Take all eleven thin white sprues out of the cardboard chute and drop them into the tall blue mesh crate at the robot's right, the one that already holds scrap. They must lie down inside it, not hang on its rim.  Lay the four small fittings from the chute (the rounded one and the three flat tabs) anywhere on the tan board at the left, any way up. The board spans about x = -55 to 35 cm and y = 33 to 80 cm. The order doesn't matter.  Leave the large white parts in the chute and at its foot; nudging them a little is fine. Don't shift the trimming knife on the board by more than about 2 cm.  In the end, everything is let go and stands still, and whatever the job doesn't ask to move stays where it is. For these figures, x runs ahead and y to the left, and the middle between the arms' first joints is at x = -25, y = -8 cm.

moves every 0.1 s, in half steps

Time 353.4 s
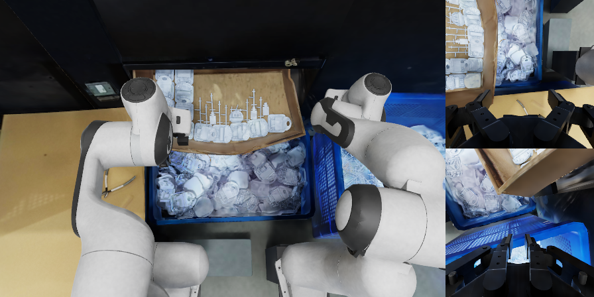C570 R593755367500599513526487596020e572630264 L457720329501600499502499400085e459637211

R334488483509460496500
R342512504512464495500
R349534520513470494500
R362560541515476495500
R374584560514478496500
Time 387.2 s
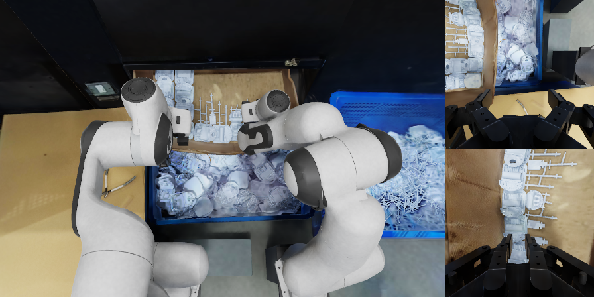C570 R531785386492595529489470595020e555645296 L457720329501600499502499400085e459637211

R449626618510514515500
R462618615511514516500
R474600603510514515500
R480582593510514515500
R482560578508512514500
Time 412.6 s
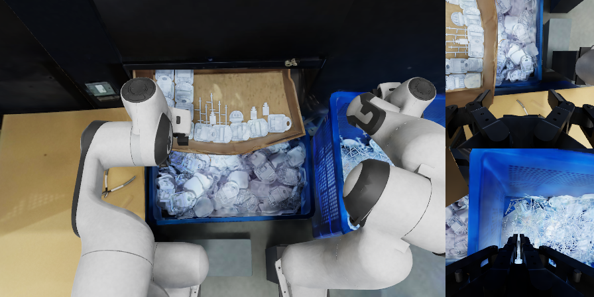C570 R631757365508599513600492505010e578632272 L457720329501600499502499400085e459637211

R520506521497496501516
R515504518496496502505
R513504517496496502500
R513504517496494502500
R514504515
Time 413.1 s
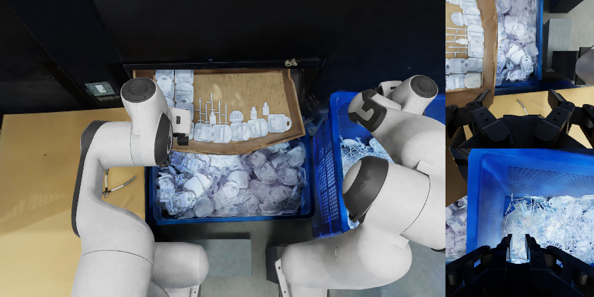C570 R633757367507599513600492506020e578633274 L457720329501600499502499400085e459637211

R512506512
R507506509
R500504504
R496500500
R495496497
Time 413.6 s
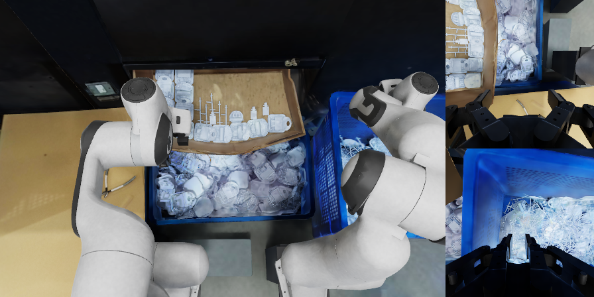C570 R634758368507599511599492508020e578634277 L457720329501600499502499400085e459637211

R498494496
R498494496
R498494496
R498494496
R495494497
R495494497
R495494497
R495494497
R495494497
R496496495
R496500495
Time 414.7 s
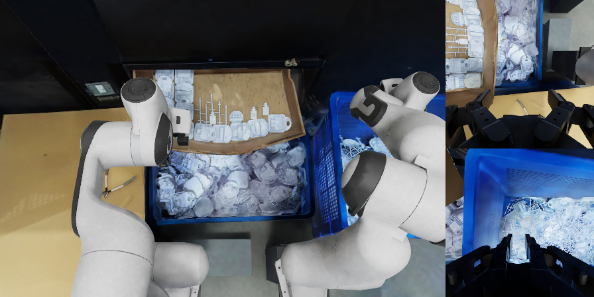C570 R634757368507599512599492507020e578634276 L457720329501600499502499400085e459637211

R496502495
R498504496
hold
hold
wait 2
R476496502501490498500
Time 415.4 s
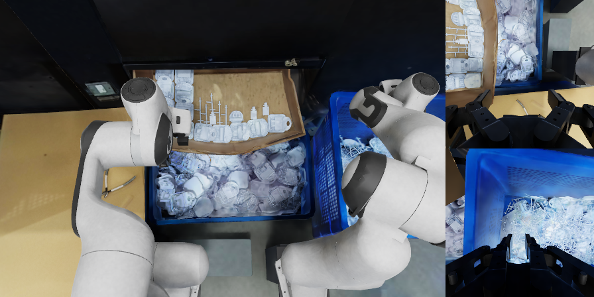C570 R633758368506599511599493508020e578633275 L457720329501600499502499400085e459637211

R449494500504480498500
R403490496504460498500
R367486493505444496500
R341484490505434496500
R329482487506428494500
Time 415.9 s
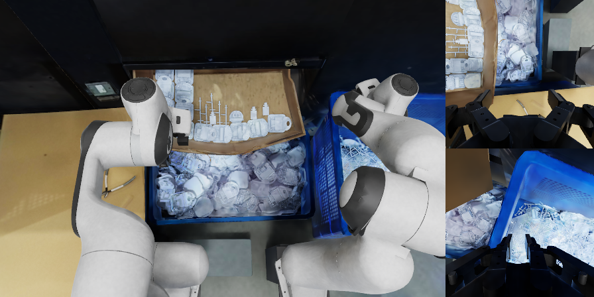C570 R613756368502599514594493534020e575631269 L457720329501600499502499400085e459637211

R327482486508426495500
R331484486508426495500
R334492490508426495500
R337500497506428494500
R338514507509434493500
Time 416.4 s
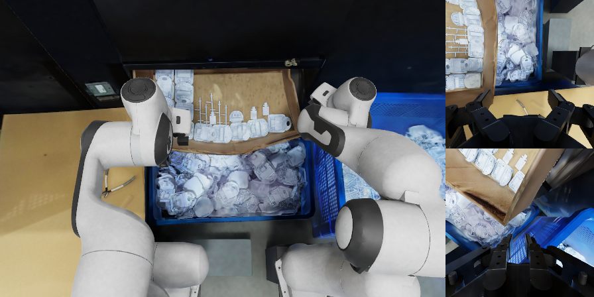C570 R580754366497599517568490573020e572629260 L457720329501600499502499400085e459637211

R339526514510440492500
R341544522512446491500
R344558528512450491500
R348574538512454491500
R350588546511456490500
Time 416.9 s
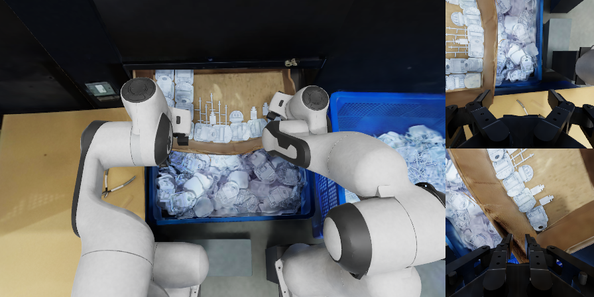C570 R549759368494597523540481590020e566630264 L457720329501600499502499400085e459637211

R350596553511456490500
R349598559511456490500
R352602570512452488500
R352608577512450488500
R365620587514462488500
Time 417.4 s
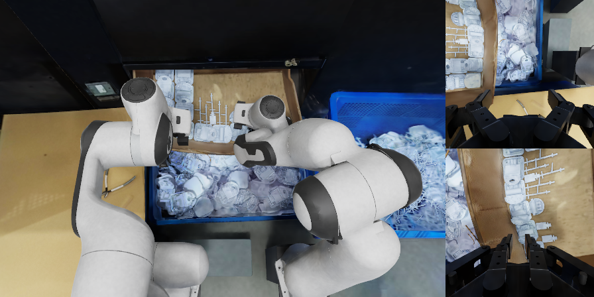C570 R522772374491595529511472595020e555636281 L457720329501600499502499400085e459637211

R377632597516474489500
R400646610519492491500
R420656620523506493500
R443656624524514491500
R458652622524516491500
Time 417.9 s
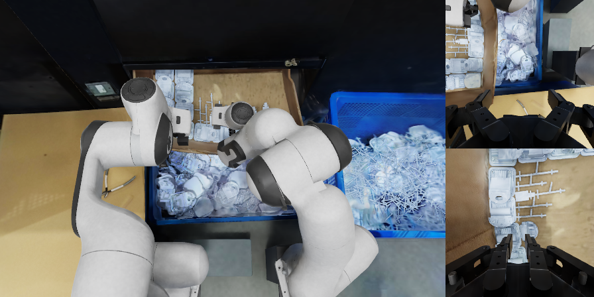C570 R506793388493592538508463592020e535654298 L457720329501600499502499400085e459637211

R470632610523514493500
R473612600522512494500
R480586581519510495500
R483568569516508496500
R485544549511504497500
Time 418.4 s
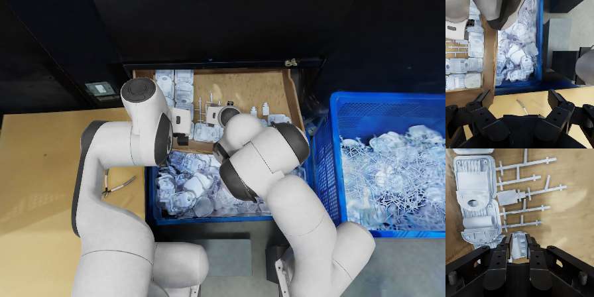C570 R503809400499589546513455588020e522672305 L457720329501600499502499400085e459637211

R489530535508502498500
R492520525508502498500
R495516520506502497500
R496518519506502497500
R495518516505500499500
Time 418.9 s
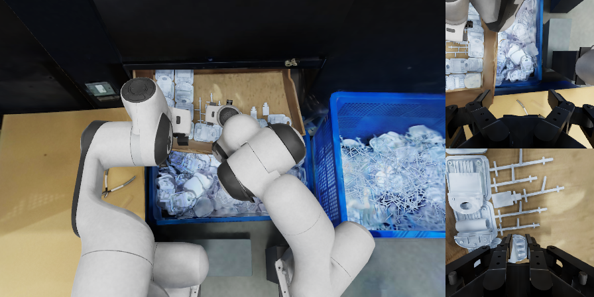C570 R502810403499588547514453587020e521675306 L457720329501600499502499400085e459637211

R495520513
R495518509
R499512506
R500504504
R501496503
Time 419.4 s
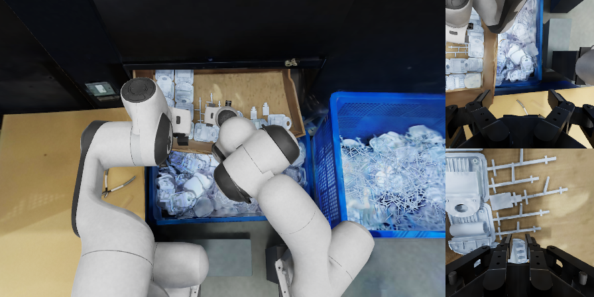C570 R502813404499587549513452587020e518679306 L457720329501600499502499400085e459637211

R502492501
R501492498
R502494497
R501496494
R501496494
R501496494
R501496494
R501496494
R501496494
R501496494
R501496494
R501496494
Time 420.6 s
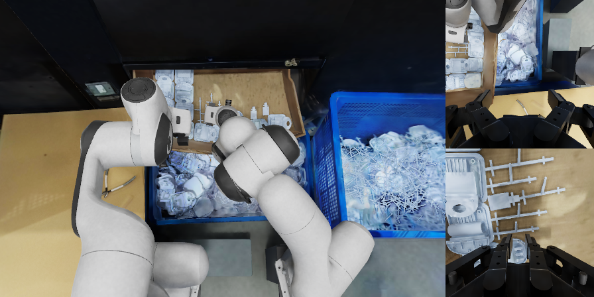C570 R502812405499587549513451586020e519679306 L457720329501600499502499400085e459637211

R500498496
hold
hold
hold
hold
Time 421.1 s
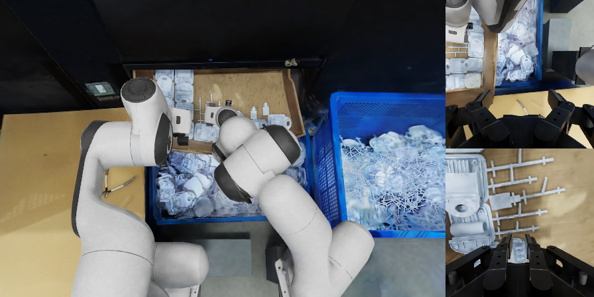C570 R502812404499587549514452587020e519678306 L457720329501600499502499400085e459637211

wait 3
R492508505
R483514509
R476526516
R474536524
R479544532
R484550535
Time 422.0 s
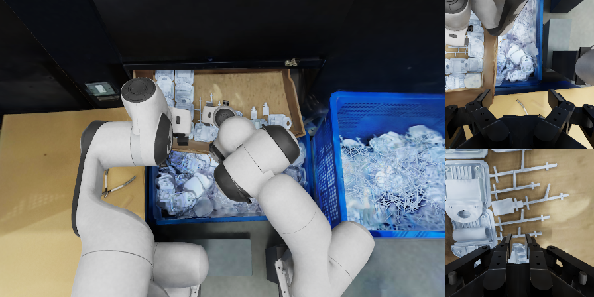C570 R499813404499588548513453587020e519679306 L457720329501600499502499400085e459637211

R490550533
R493546531
R494538526
R493532524
R491526520
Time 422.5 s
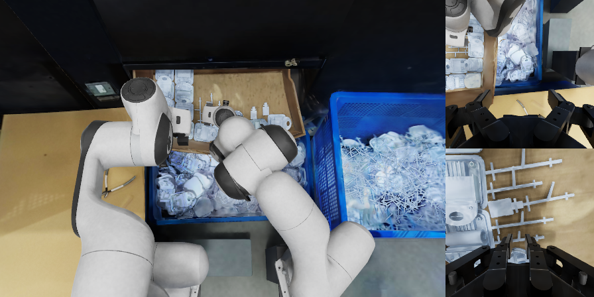C570 R499817406499588548513453587020e518683308 L457720329501600499502499400085e459637211

R492524518
R491522515
R494522515
R494522515
R494520515
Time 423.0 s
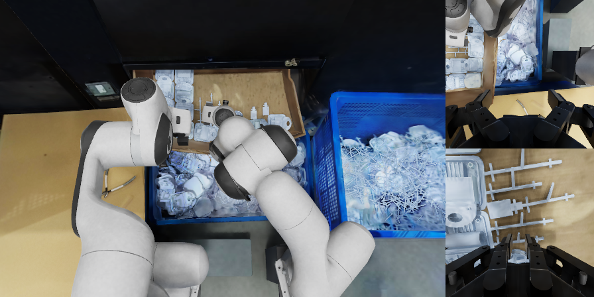C570 R498818407499588548513453587020e518684308 L457720329501600499502499400085e459637211

R495520513503502499480
R496514511503500499480
R499508509501500498481
R502502504
R502500501
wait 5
R502490497
R502480489
R503460479
R503440467
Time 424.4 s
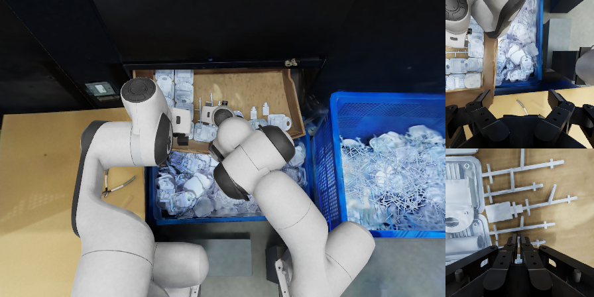C570 R497819408499587548514452587004e518686309 L457720329501600499502499400085e459637211

R504424458
R504414449
R508426451
R510444455
R515462463
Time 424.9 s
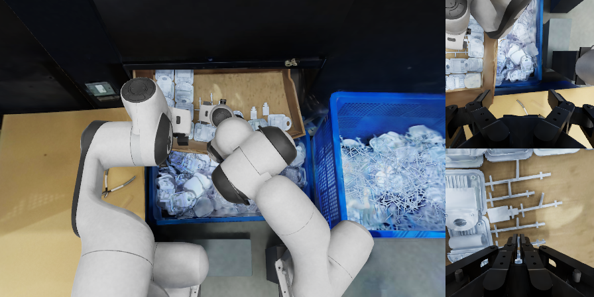C570 R496811406498587549514451586004e517680305 L457720329501600499502499400085e459637211

R517474468
R516478472
R513476475
R510476476
R509482477
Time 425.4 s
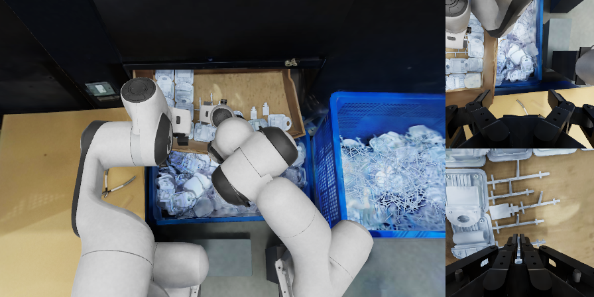C570 R497808404499587549513451586004e517677304 L457720329501600499502499400085e459637211

R509492480
R510502487
R508508495
R502508504
R499506506
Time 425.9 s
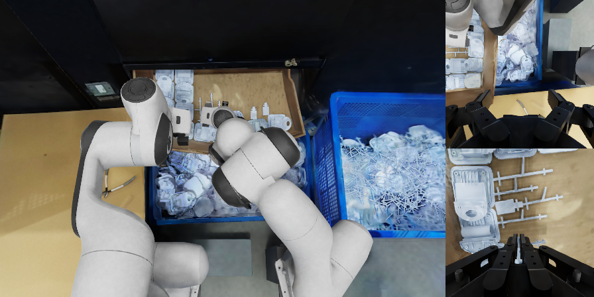C570 R498807401500588548513452587004e517674302 L457720329501600499502499400085e459637211

R497506510
R497506510
R497506510
R497506510
R498506508
R498506508
R499506506
R500508504
R500506504
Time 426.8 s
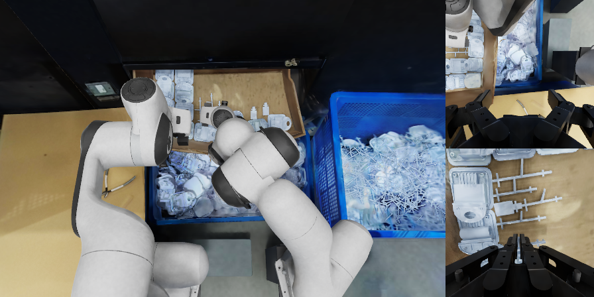C570 R498808402500588548513452587004e517675302 L457720329501600499502499400085e459637211

R501504503
hold
hold
hold
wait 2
R506480482497498498496
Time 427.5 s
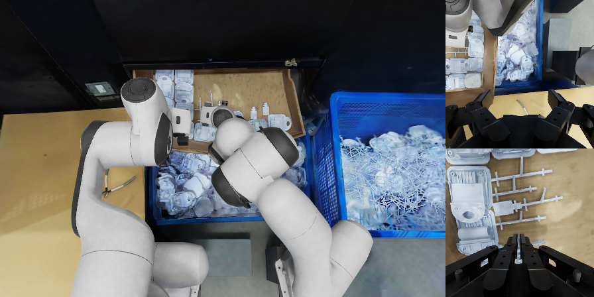C570 R498808402500587548513452587004e518674302 L457720329501600499502499400085e459637211

R510460467492494498496
R521424438486488496496
R531390409478484494496
R548362387472482493496
R560348371469478493496
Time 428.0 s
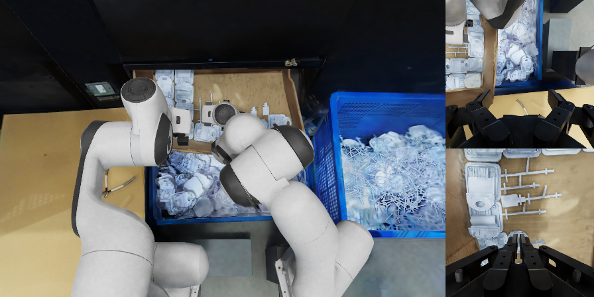C570 R502798396501591542506458591004e525663299 L457720329501600499502499400085e459637211

R583350368469482498496
R601358372472486500496
R624378385476496502496
R637394398481504505496
R643410408484508504496
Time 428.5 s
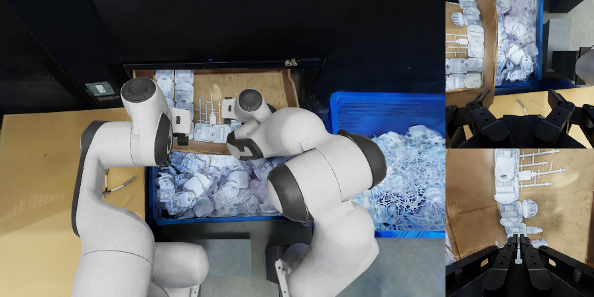C570 R522776382502596529505471596004e548640286 L457720329501600499502499400085e459637211

R645422416485508505496
R643426420486510508496
R639428422486510508496
R637428425488510509496
R636430427488510509496
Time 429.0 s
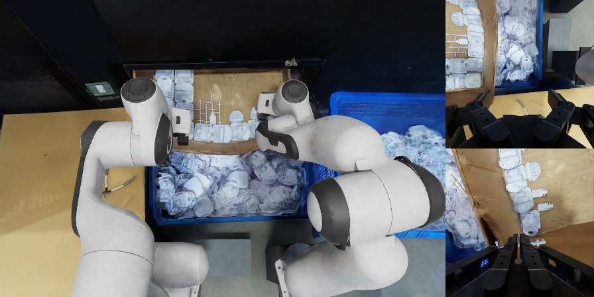C570 R552763375504598522515478596004e563632273 L457720329501600499502499400085e459637211

R637436433487512511496
R638444435487512511496
R638458444491516511496
R638470451494520510496
R637486460497524510496
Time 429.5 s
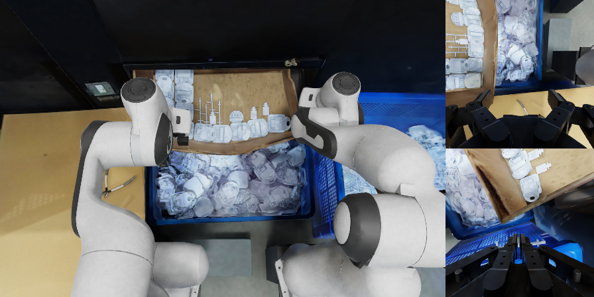C570 R584754369505599516529483594004e572629262 L457720329501600499502499400085e459637211

R637498469498524508496
R635504480498524508496
R636510490498526508496
R637516500496526507496
R640524506495526504496
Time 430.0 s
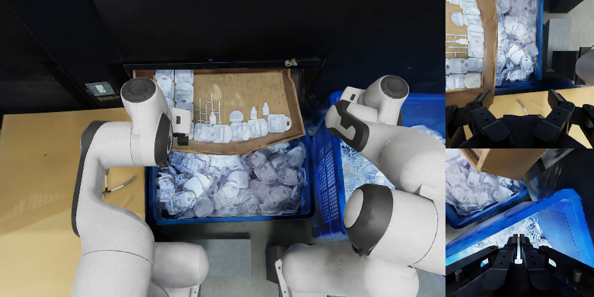C570 R613753366506599515548484586004e576630263 L457720329501600499502499400085e459637211

R627530510495522504496
R612532511495520504496
R580528510495514504496
R555524509496508502496
R523518509497502505516
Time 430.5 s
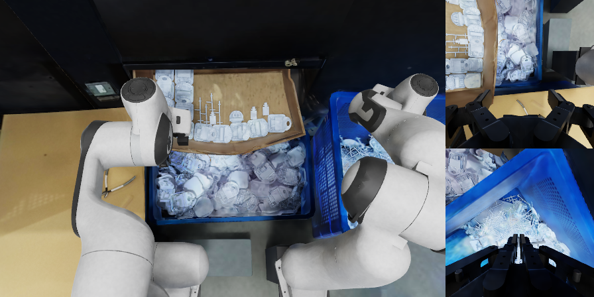C570 R634755367509599513559484579004e577632273 L457720329501600499502499400085e459637211

R501514505497498505516
R489512503499496506516
R486510501499496506505
R484510500499496506500
R484510500499496506500
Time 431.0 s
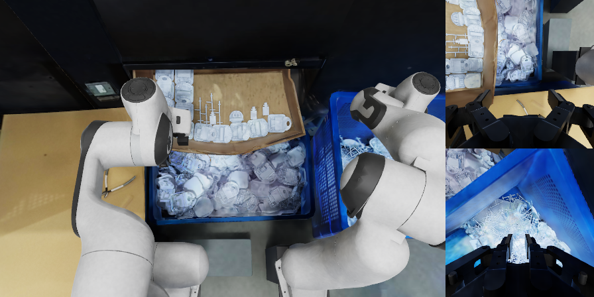C570 R635756367509599512560485579020e577633275 L457720329501600499502499400085e459637211

R486510501500496504500
R489508503
R492506502
R494504503
R495500501
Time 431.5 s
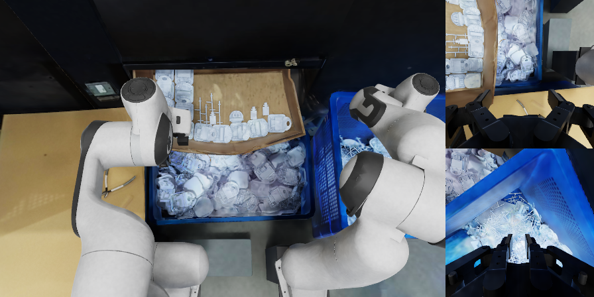C570 R634757367507599512558486580020e577633276 L457720329501600499502499400085e459637211

hold
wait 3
R478496498502496501500
R453494498502490501500
R405490495503480502500
R367486489503472502500
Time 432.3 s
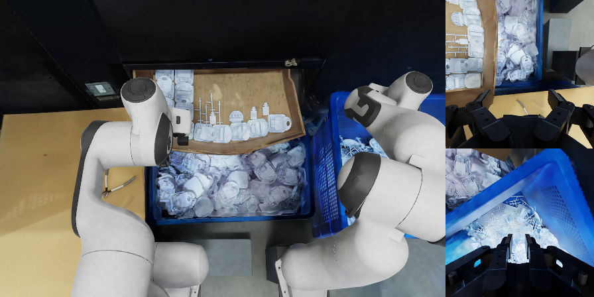C570 R627758369506599511554487583020e576633275 L457720329501600499502499400085e459637211

R339478481505466503500
R327470474506466501500
R325466471508466502500
R327466470509466501500
R330474474509466501500
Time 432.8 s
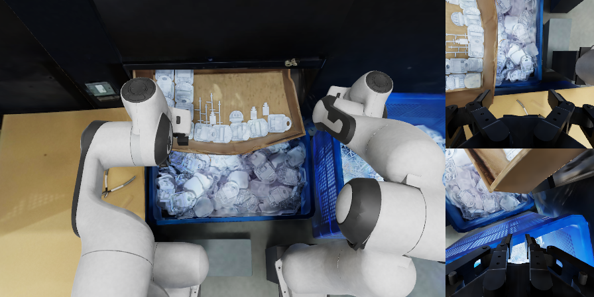C570 R596756369501599513534488593020e573630266 L457720329501600499502499400085e459637211

R332482477509468501500
R335496484509470501500
R338506490510472499500
R342520500513476498500
R344530508514480499500
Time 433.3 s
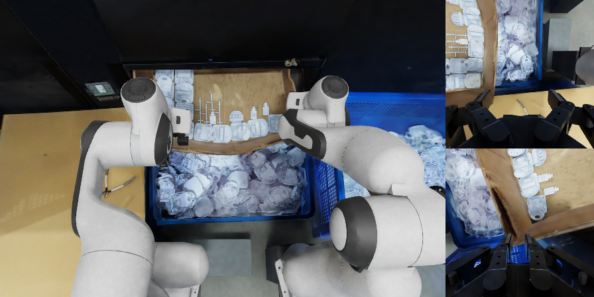C570 R564757369497598517514484598020e569629263 L457720329501600499502499400085e459637211

R349544515514482499500
R353560525512484500500
R354570530510484499500
R353574536510486499500
R351572544510486499500
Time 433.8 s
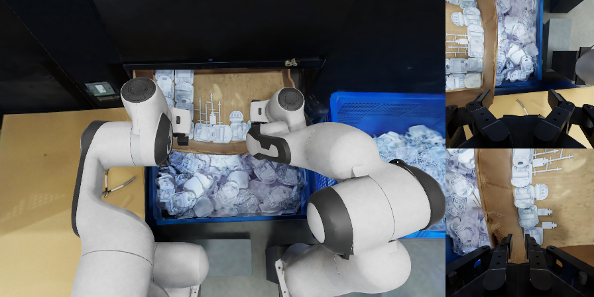C570 R536766371494597523501477597020e560632273 L457720329501600499502499400085e459637211

R349570548512486500500
R353574557512484500500
R357578562514482499500
R372592575518488501500
R383602584519498504500
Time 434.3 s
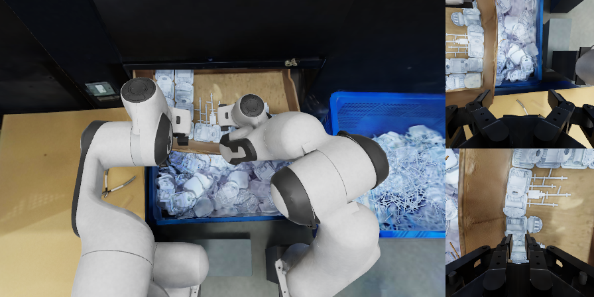C570 R509779379491595529492470595020e546642288 L457720329501600499502499400085e459637211

R404616596520508509500
R421622606521514512500
R444618611522518513500
R459612608522518513500
R469594596521518512500
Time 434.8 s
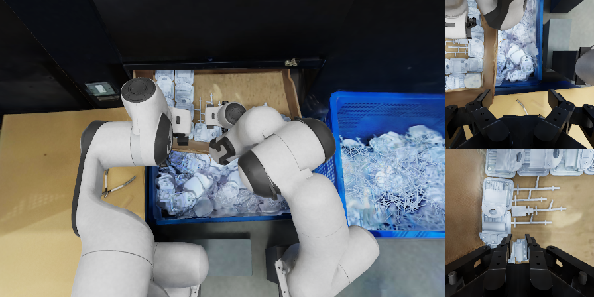C570 R497800394487591540501460592020e532662305 L457720329501600499502499400085e459637211

R472576586519516511500
R475552569515512509500
R476534556514510508500
R481514540510508506500
R486500527507506504500
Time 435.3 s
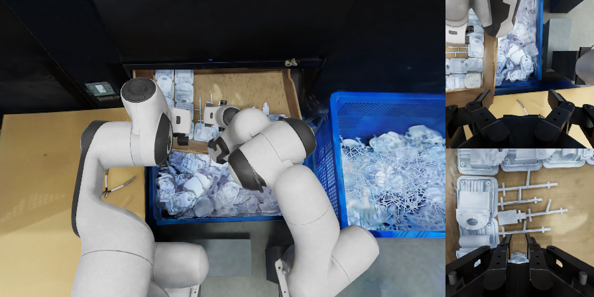C570 R495811403486588546508455589020e528676311 L457720329501600499502499400085e459637211

R491492520505504503500
R494488515505504503500
R496488511505504503500
R497490510505504503500
R496492507
